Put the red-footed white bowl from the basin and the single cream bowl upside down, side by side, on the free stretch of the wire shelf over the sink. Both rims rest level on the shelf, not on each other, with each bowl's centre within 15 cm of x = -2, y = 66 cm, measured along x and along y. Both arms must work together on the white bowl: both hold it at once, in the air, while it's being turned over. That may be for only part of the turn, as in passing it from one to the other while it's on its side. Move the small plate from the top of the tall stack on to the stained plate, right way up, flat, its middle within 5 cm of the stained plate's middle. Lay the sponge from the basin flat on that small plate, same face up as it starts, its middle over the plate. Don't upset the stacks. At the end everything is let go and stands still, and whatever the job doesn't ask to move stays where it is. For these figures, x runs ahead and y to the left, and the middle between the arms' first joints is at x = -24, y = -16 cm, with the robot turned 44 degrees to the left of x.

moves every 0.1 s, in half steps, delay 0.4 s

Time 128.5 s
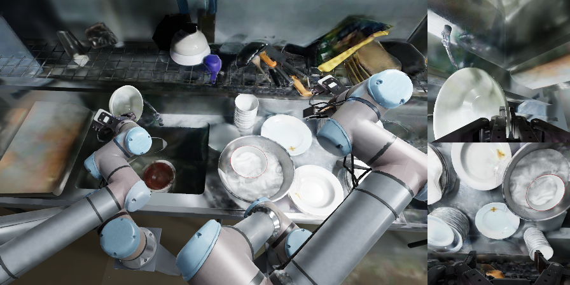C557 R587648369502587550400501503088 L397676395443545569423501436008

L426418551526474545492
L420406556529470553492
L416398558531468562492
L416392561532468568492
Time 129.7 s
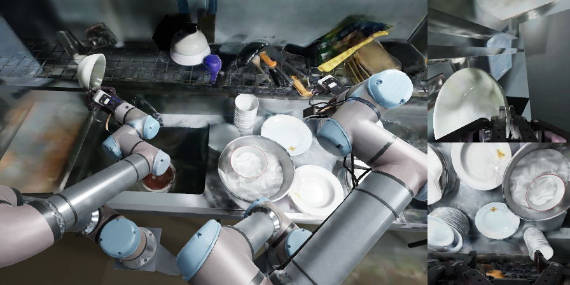C557 R587648369502587550400501503088 L374648412416482552451485414008

L490520566503490585492
L494542565498492582492
L498562560495496577492
L500576556491498572492
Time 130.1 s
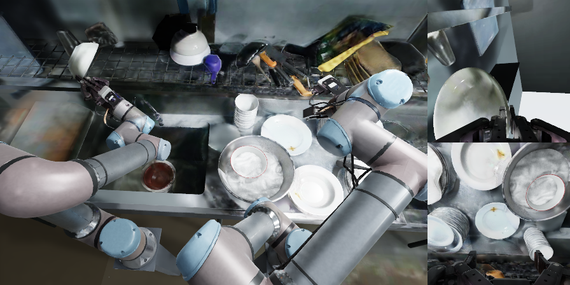C557 R587648369502587550400501503088 L370641419425448541467476409008

L500588549490500566492
L500592542489502558492
L498592536488502550492
L498586528490502541492
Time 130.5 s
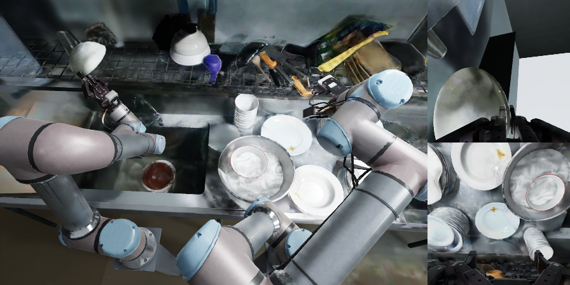C557 R587648369502587550400501503088 L369644427446425539480467408008

L499574523490502531492
L499556516493502522492
L500538510496502515492
L501522504497502509492
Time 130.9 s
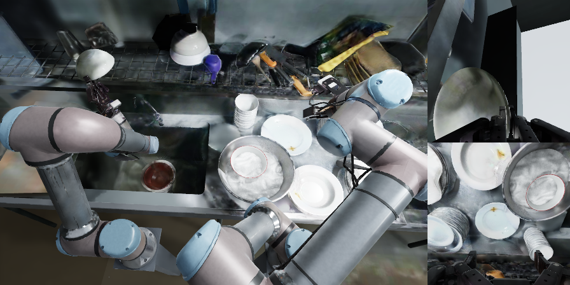C557 R587648369502587550400501503088 L369654432466416542489459409008

L499512503
L500508500
L500504500
hold
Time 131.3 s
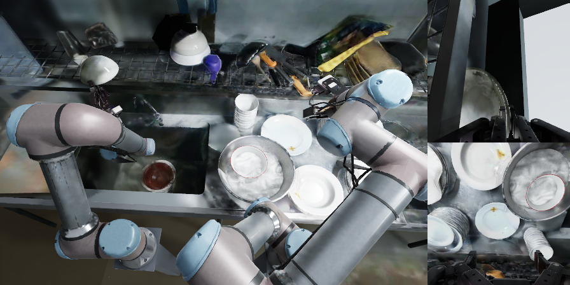C557 R587648369502587550400501503088 L368661434476414545493455411008

hold
hold
hold
hold
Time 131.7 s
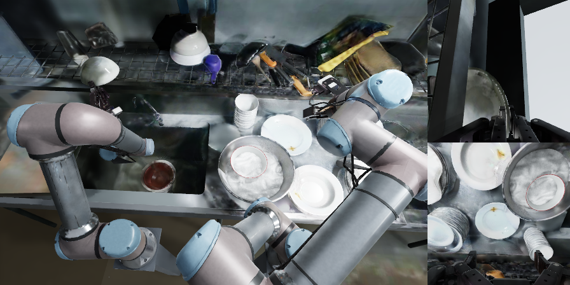C557 R587648369502587550400501503088 L368662435478414546494455411008

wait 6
L501510504
L501520509
L500528514
L501532516
L501532516
L501532516
L501528512
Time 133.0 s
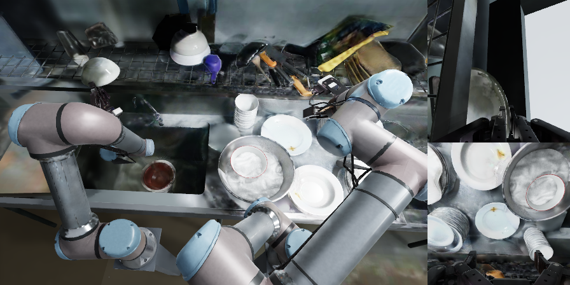C557 R587648369502587550400501503088 L368664435478414546494454411008

L501526509
L502518506
L501510504
L501508504500500500514
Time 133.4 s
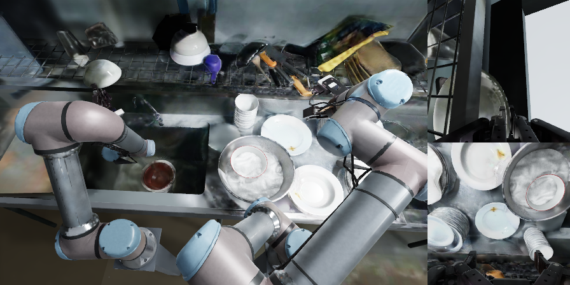C557 R587648369502587550400501503088 L368668437478414546494454411008

L499504503500500500513
L501502502500500500513
L501502502500500500513
L505510497500500500512
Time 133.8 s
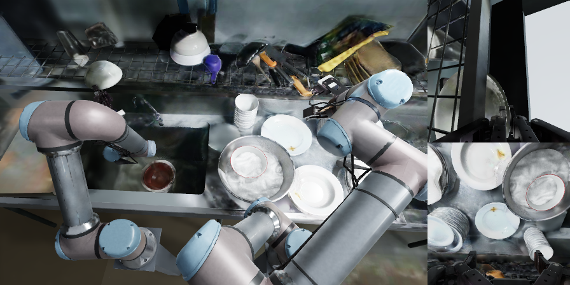C557 R587648369502587550400501503088 L368670438478414546494454411008

L508520490
L508520490
L510528486
L510532483
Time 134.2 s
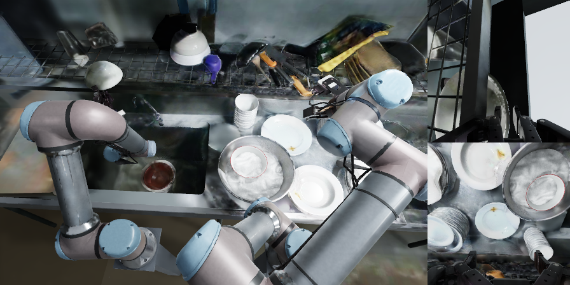C557 R587648369502587550400501503088 L368671438478414546494454411021

L508528487
L507530483
L507530478
L501524470
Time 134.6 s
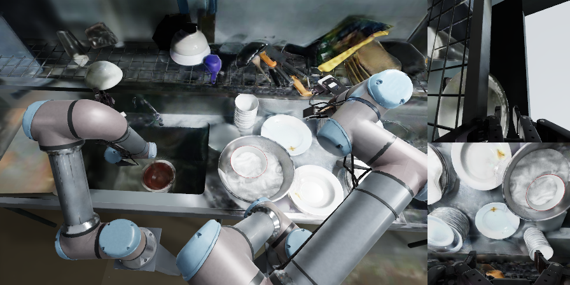C557 R587648369502587550400501503088 L369673436478414546494454411021

L497516463
L494508467
L492492474
L490478478
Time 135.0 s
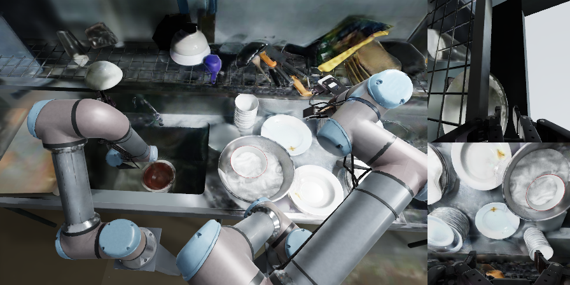C557 R587648369502587550400501503088 L370677434478414546494454411021

L493476486
L492466491
L492462496
L495468506
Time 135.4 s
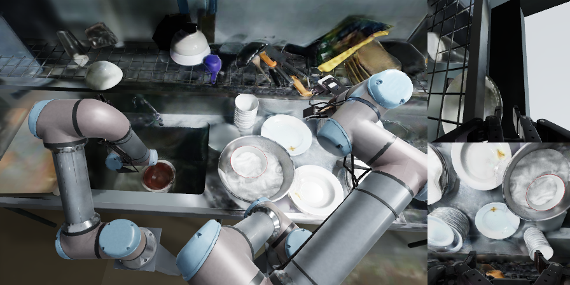C557 R587648369502587550400501503088 L370678431478414546494454411021

L497476517
L498484526
L500490532
L502492535
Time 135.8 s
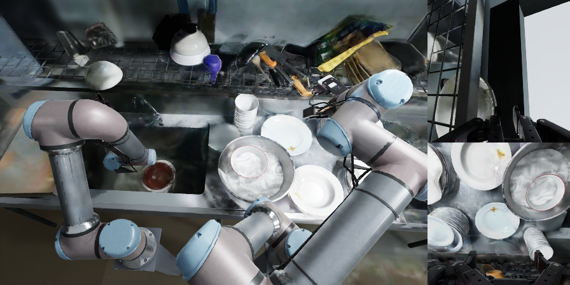C557 R587648369502587550400501503088 L369675429478414546494454411021

L502494538
L503498537
L503500537
L503500529
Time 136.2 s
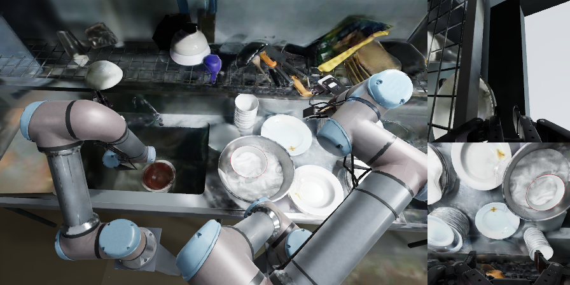C557 R587648369502587550400501503088 L368673432478414546494454411021

L502500520
L502498503
L500496490
L499496481
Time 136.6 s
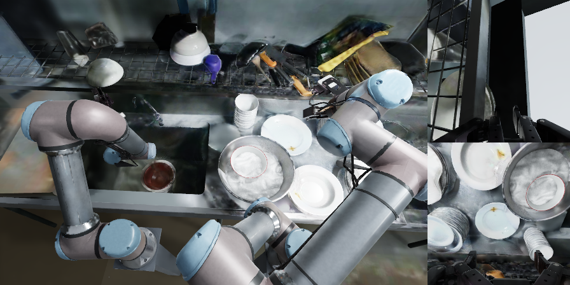C557 R587648369502587550400501503088 L368673436478414546494454411021

L500494476
L499490474
L499490474
L499490474
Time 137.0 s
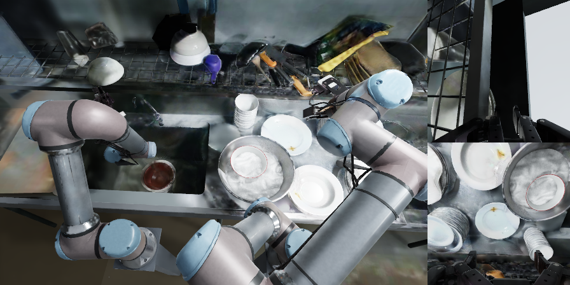C557 R587648369502587550400501503088 L368673437478414546494454411021

L498492480
L499492481
L499492484
L499492484
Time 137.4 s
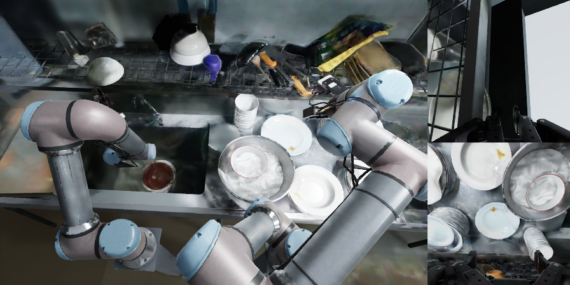C557 R587648369502587550400501503088 L368672434478414546494454411021

L499492484
L499492484
L500494486
L498494487
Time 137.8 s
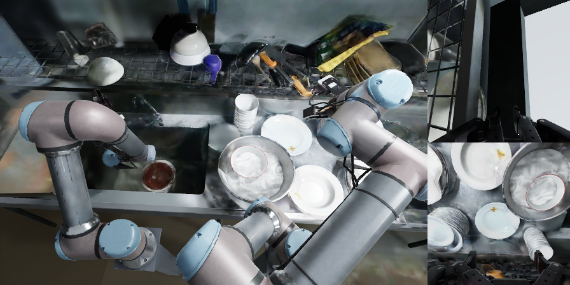C557 R587648369502587550400501503088 L368672432478414546494454411021

L499494488
L499494491
L499494491
L499494491
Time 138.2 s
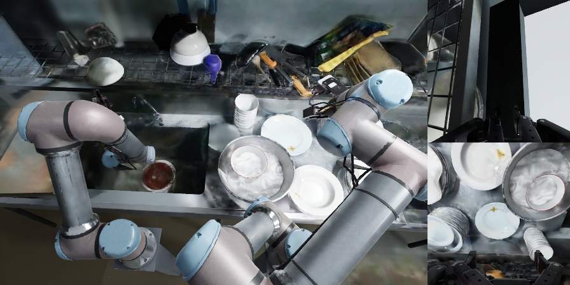C557 R587648369502587550400501503088 L368672430478414546494454411021

L500494490
L500494490
L500494490
L500494490
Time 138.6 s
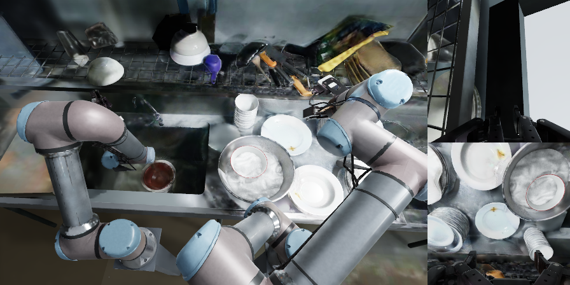C557 R587648369502587550400501503088 L368672429478414546494454411021

L500494490
L499492491
L499492491
L500494493
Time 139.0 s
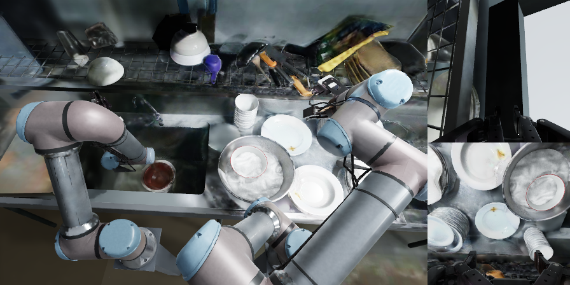C557 R587648369502587550400501503088 L368671428478414546494454411021

L499494496
L499494496
L501496497
L501496497
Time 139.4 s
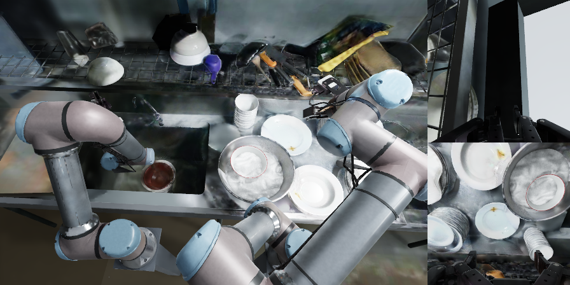C557 R587648369502587550400501503088 L368671427478414546494454411021

L501496497
L501496497
L500496500
L500496500
L500496500
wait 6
R498532511495500506500
R487618534482502523500
R454738554462504541500
R455722548465504537500
R411810537447506547500
R423742519458504534500
